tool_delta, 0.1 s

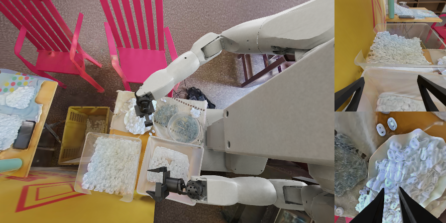R -131 809 184, -6 98 -17, -95 -11 -29, 24. L -83 694 -159, -93 36 6, 6 -1 100, 89. Camera 875, 0 97 25, 100 0 0

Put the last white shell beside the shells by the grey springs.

R500500503499500500501 L500500500
